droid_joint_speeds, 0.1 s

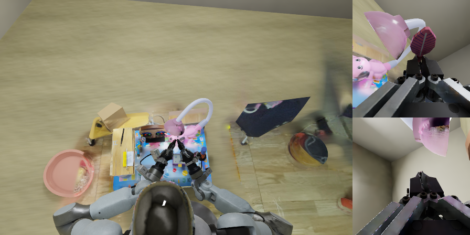R joints -62 45 -18 114 145 9 -39, 446 -54 263, 86 43 28, 1 53 -85, 3. L joints 37 -44 38 -129 -81 -27 -32, 441 -37 274, 84 -53 -9, -27 -57 78, 7. Camera 42 -32 1288, 47 -2 -88, -7 -100 -1

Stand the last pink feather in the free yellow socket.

[0.00, 0.00, 0.00, 0.00, 0.00, 0.00, 0.00, 1.00, -0.01, 0.01, -0.01, -0.01, -0.04, 0.01, 0.01, 1.00]
